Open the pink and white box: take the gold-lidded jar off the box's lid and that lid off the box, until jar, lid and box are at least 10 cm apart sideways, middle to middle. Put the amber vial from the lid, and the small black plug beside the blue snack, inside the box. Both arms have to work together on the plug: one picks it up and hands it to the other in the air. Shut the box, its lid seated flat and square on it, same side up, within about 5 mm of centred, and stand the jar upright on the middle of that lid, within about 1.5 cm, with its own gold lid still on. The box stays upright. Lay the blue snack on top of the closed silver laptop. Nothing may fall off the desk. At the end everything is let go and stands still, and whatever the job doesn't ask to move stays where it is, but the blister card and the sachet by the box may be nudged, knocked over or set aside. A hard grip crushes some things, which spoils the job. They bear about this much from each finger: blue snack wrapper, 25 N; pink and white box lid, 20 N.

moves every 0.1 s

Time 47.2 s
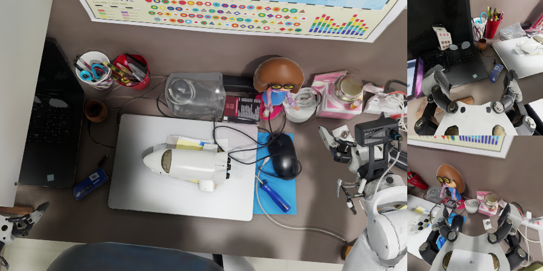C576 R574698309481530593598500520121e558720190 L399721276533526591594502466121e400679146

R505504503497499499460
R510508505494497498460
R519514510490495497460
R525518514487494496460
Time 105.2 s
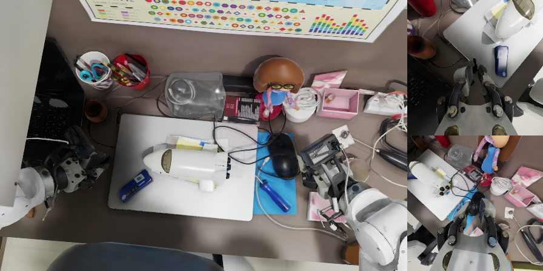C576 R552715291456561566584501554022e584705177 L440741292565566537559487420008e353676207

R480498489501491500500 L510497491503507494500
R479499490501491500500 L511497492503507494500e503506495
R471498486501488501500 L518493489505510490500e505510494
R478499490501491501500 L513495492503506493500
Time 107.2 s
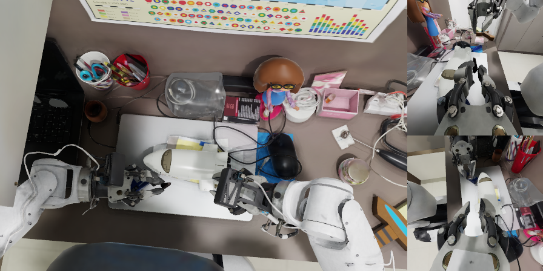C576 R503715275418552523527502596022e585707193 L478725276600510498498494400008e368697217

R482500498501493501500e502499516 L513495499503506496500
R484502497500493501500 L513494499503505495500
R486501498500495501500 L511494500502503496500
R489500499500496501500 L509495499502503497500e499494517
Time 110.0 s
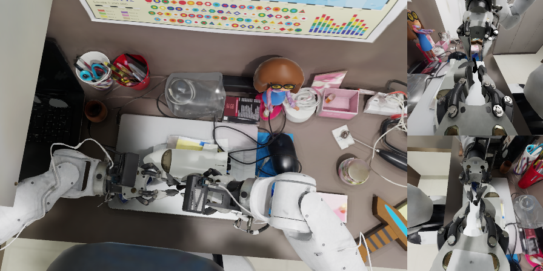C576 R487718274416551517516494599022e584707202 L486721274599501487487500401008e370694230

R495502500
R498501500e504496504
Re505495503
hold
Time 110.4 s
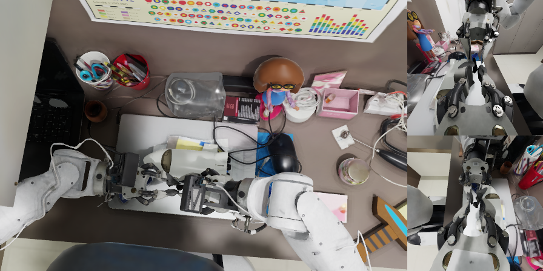C576 R486718274415550517516495599022e585707203 L486721274599501487487500401008e370694230

hold
hold
R500500500500499500494
R500500500500500500494
R500500500500500500489
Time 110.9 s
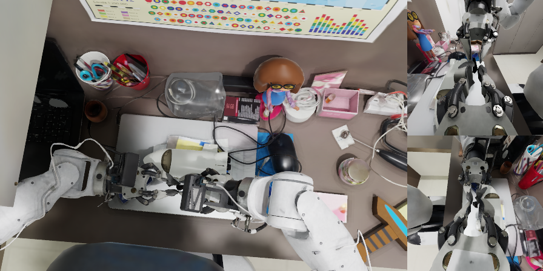C576 R486719275415551517516495599016e585707203 L486721274599501487487500401008e370694230

R500500499499500500490
R500500499499500500492
R500500500500500500495
R500500500500500500495
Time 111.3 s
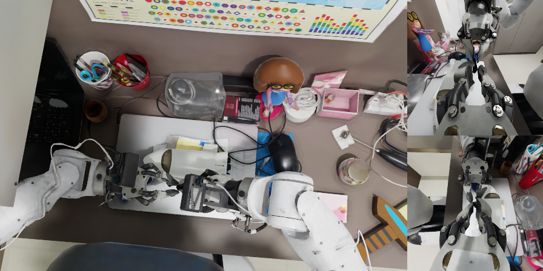C576 R486719274415551516516495599005e585707203 L486721274599500487487500401008e370694230

hold
hold
hold
R500500500500500500504
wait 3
L500500500500500499522
L500500500500500499522
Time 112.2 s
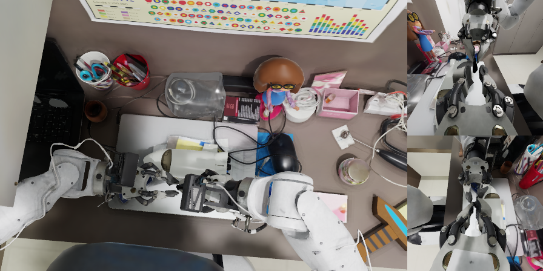C576 R486719274415551516516495599004e585707203 L486721274599500487487500401019e370694230

L500501500500500500516
hold
hold
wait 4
R507495499 L494500500
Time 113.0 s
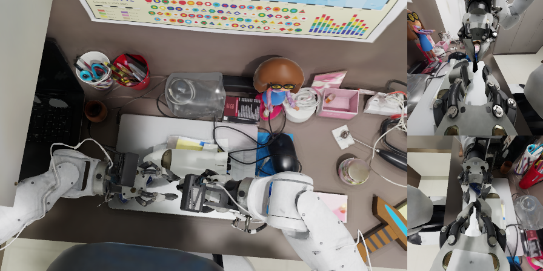C576 R487718274415551516516495599004e586706203 L486721274599500487487500401029e369693230

R515491497 L487500501
R526491500500504500500 L482502499
R533492503499508499500 L480504496e486484501
R526495503499507499500 L485504496e488484504
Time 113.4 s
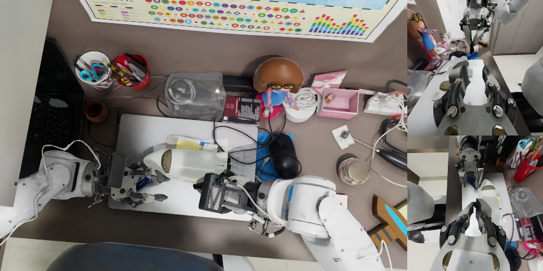C576 R497715275417551521523496597004e592700198 L480722274599499487487500401029e366690229

R526497505499508499500 L488504493
R532499507498512499500e519477480 L489503490
R532500507498512498500e517477480 L489504489
R531500506498512498500 L491505489
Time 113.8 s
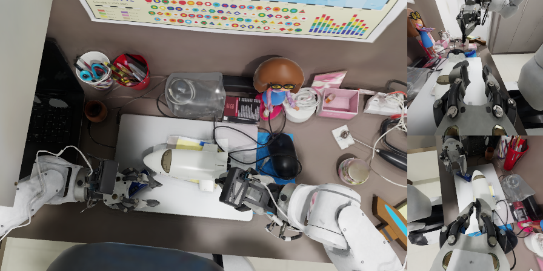C576 R509714278422553533538497593004e598693191 L476722271599500487487501401029e363686229

R533499507498513499500 L491504491e493489500
R531500506498512498500 L492504492e493489502
R531501507497512498500 L495502495
R533500508497513499500 L499500498
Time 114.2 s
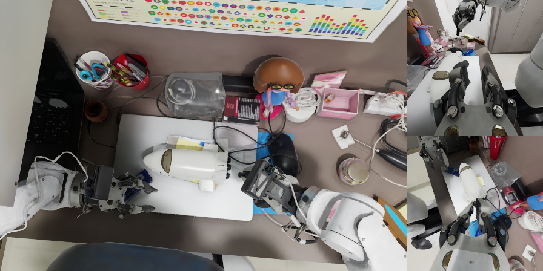C576 R520714280429556543552499586004e601687184 L473724268599500487487500401029e361684229

R531500508498512499500
R531501509498512499500
R533501511498513499500
R530501511498512499500
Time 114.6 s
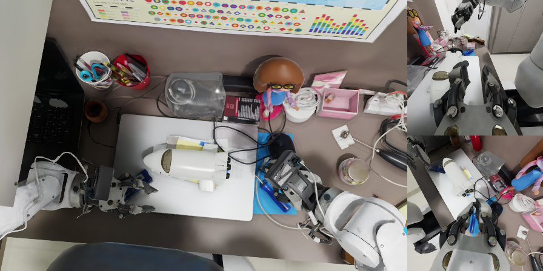C576 R535714285440559555568500574004e600687178 L473724268599500487487500401029e361684229

R530501512498513499500 Le498494506
R533501513498514499500 Le498494507
R530502512499512500500
R530503513499512500500
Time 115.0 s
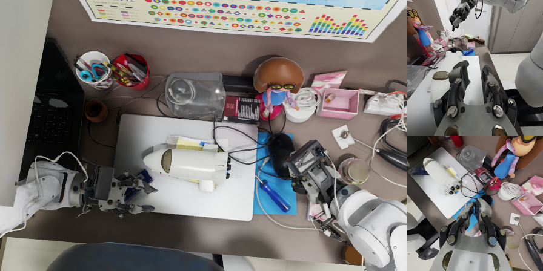C576 R546714289450561562578501562004e598688176 L473724268599500487487500401029e361682230

R533504515498514499500
R531503515499512499500
R530502516499512499500e497507504
R532503517499514499500
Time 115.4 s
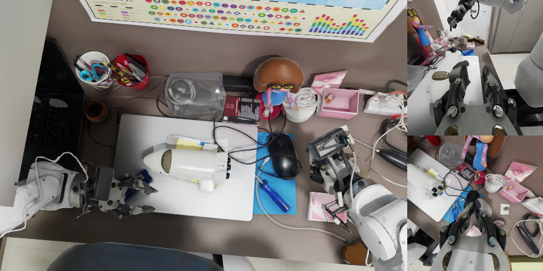C576 R560716296466563569590500544004e598689177 L473724268599500487487500401029e361682230

R529502516499512500500
R528503516499512500500
R530504518498513500500 Le499495505
R527505518498512499500 Le499495506
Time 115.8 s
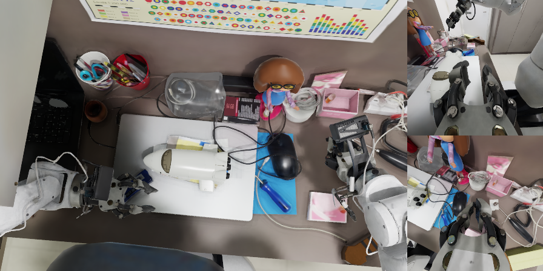C576 R572718302479565573596501527004e598690181 L473724268599500487487500401029e361681231

R525506521499511499500
R523509525498511500500
R522509525498511500500
R517509527498510499500
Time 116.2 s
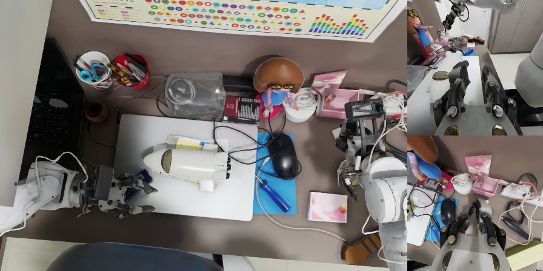C576 R582722312492568573599501510004e600690189 L473724268599500487487500401029e361681231

R514511530498509499500
R510509527498507500500
R508510528498507501500
R508512532498508501500
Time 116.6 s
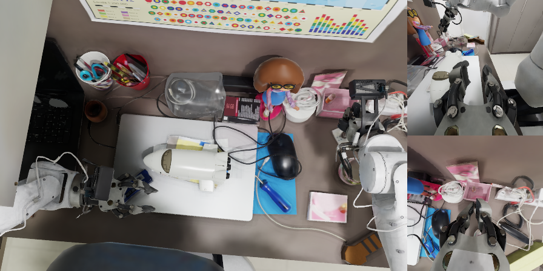C576 R587727323501570571600500499004e598694201 L473724268599500487487500401029e360681232

R506511528499507501500
R505513527498506500500
R506518526497506500500 Le500496504
R503515521498504501500 Le500496505
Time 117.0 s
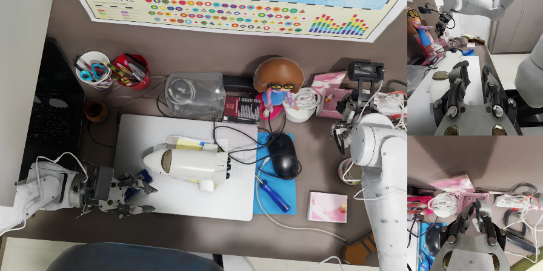C576 R589733332507573568600499491004e593697212 L473724268599500487487500401029e360680232

R501515513
R500516508499501501500
R499517504
R499513504498500500500
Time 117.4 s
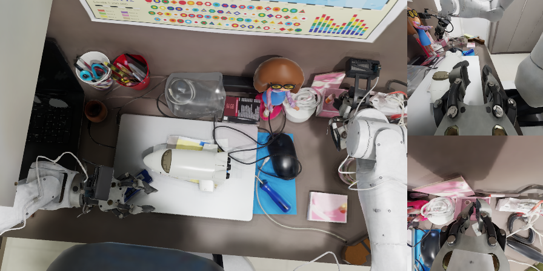C576 R590740336508574567599500488004e590699216 L473724268599500487487500401029e360680233

R500509503
R499507502
R499506501
R498507501
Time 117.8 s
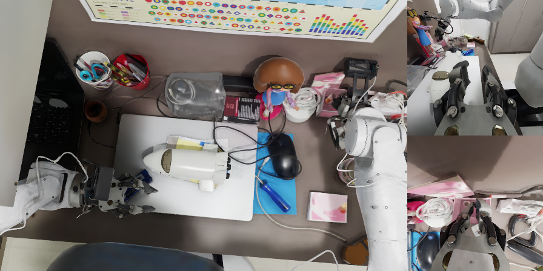C576 R590743337508575566599500488004e589699217 L473724268599500487487500401029e360680233

R499508500
R499509500
R499508500
R498505500
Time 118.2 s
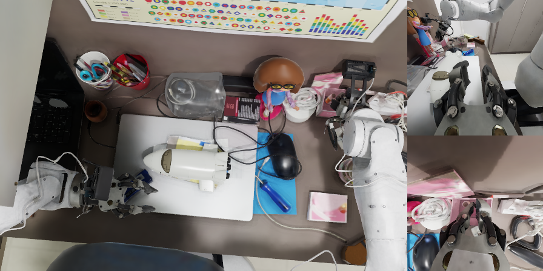C576 R590745337508575566599500488004e588700217 L473724268599500487487500401029e360680233

R499502500
hold
hold
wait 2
R499501500500500500514
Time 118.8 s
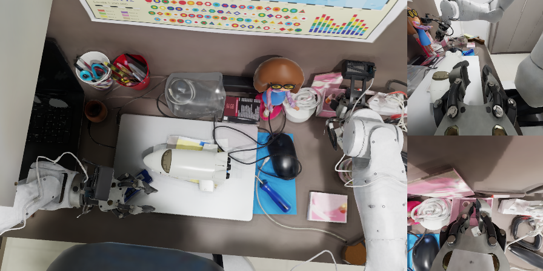C576 R590745337508575566599500488005e588700217 L473724268599500487487500401029e360680233

R499501500500500500512
R499500499500500500507
R500500499
hold
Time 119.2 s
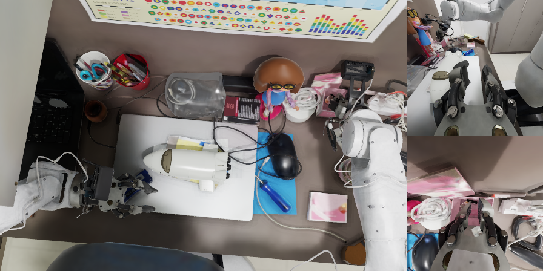C576 R590746337508575566599500489014e588700217 L473724268599500487487500401029e360680233

hold
R500490500
R500480500
R500470496502500500500
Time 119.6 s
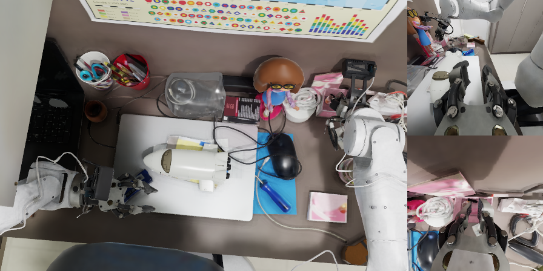C576 R589741336507575566599500489014e589699216 L473724268599500487487500401029e360680233

R499464492
R497473480504500500500
R494482471507500499500
R494490466506500499500
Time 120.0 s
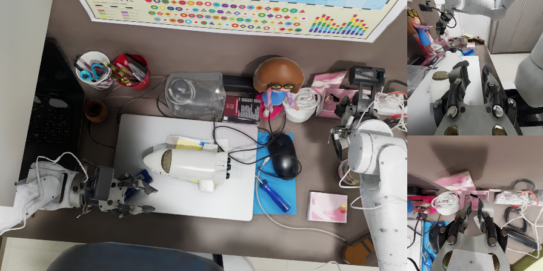C576 R588731328508570571599501488014e594697207 L473724268599500487487500401029e360680233

R493492467504499499500
R495492472504499499500
R495494477503500499500
R497496481502500500500
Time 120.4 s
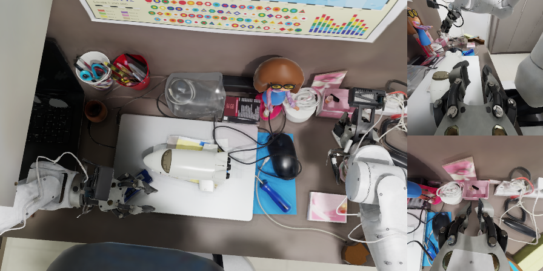C576 R586728317508566575599500488014e596696195 L473724268599500487487500401029e360680233

R497496485502500500500
R499498491
R498498493501500500500
R499497493
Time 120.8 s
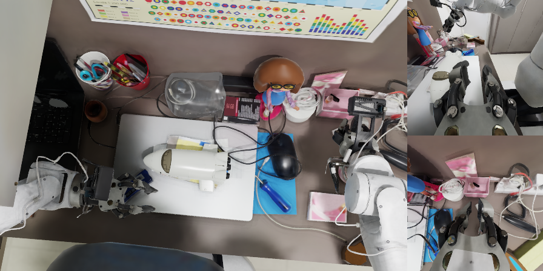C576 R585726314509564576599501488014e597695190 L473724268599500487487500401029e360680233

R499497493502500499500
R499497493e497503490
R499498492
R498498493501500501500
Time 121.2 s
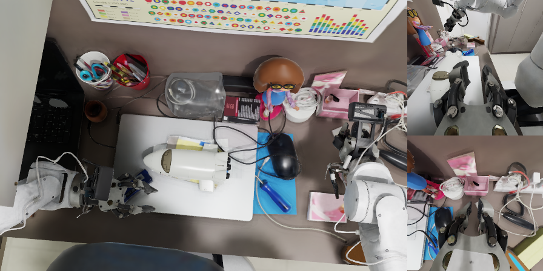C576 R585725311509563577599500488014e596695187 L473724268599500487487500401029e360680233

R499498495
R499499498
hold
hold
hold
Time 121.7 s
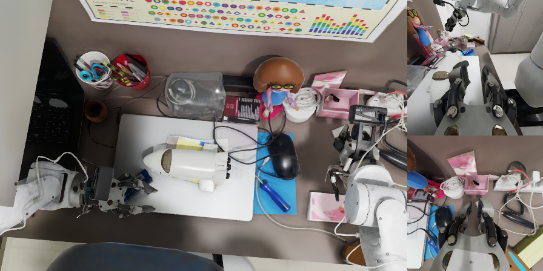C576 R585725310509562578599500488014e595695184 L473724268599500487487500401029e360680233

R498501492502499499540
R497503484503499499540
R496507472503500499540
R495508466504500498540
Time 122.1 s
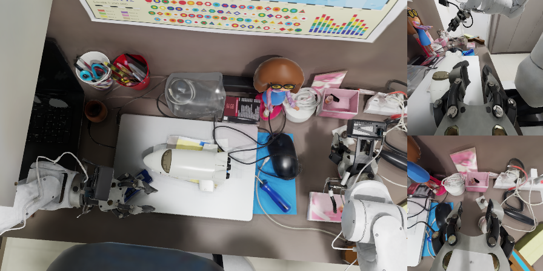C576 R583725303510558581599499489065e593695176 L473724268599500487487500401029e360680233

R495508470502499498540
R495509469502499499540
R496506466504500498532
R495510463503500498518
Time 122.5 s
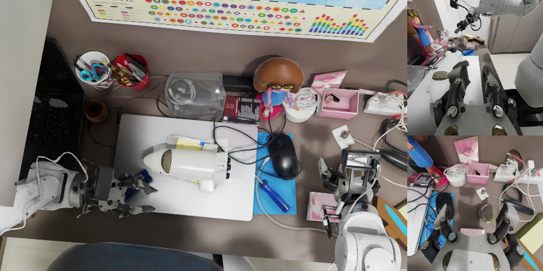C576 R581728290510552585599497490115e586692160 L473724268599500487487500401029e360680233

R495509464504500498507
R495509463504500499500
R495509464503500499500
R496514465502500498500e471483467
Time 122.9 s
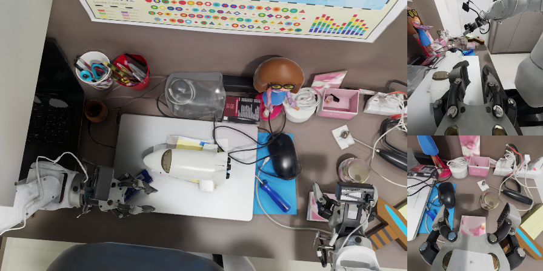C576 R579730277511546588599494491119e576686145 L473724268599500487487500401029e360680233

R496518466503500498500e471483471
R497519468
R498524477500501500500
R499524487
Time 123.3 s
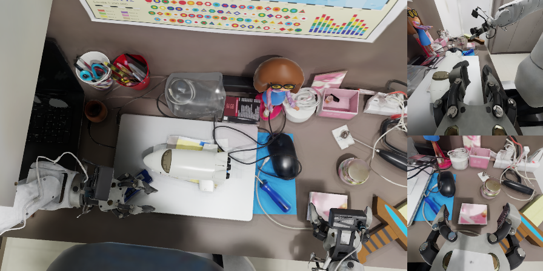C576 R578737267512543590599493490119e568682137 L473724268599500487487500401029e360680233

R499521491
R499516494
R499513495
R499509497
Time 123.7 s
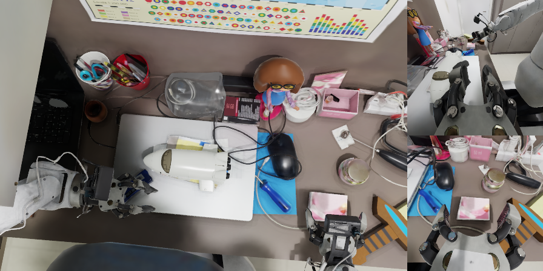C576 R577743264512543589599493490119e567682137 L473724268599500487487500401029e360680233

R500507498
R500507499
R500508498
R500508498
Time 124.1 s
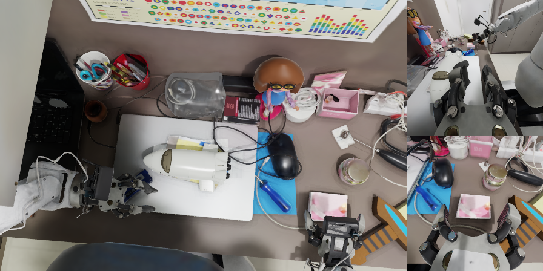C576 R577746264512543589599493490119e567683137 L473724268599500487487500401029e360680233

R500508499
R500506499
R499502500
R499501500
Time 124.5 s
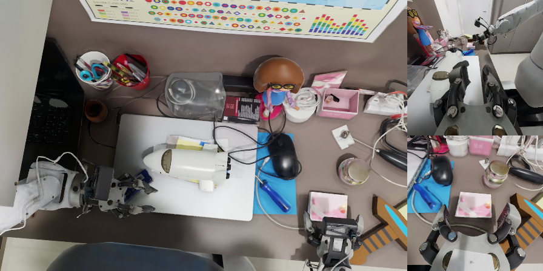C576 R577748263512543589599493490119e567683137 L473724268599500487487500401029e360680233

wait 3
R500505501
R500509502
R500509503
R500505502
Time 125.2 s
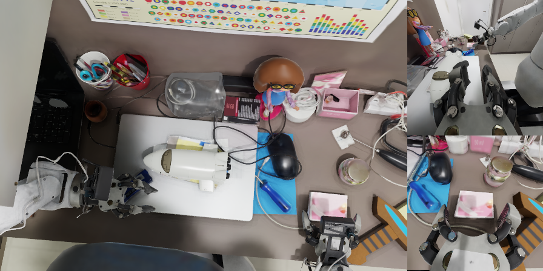C576 R577751264512543589599493490119e566685139 L473724268599500487487500401029e360680233

R500504502
R500506502
R500507502
R500507502
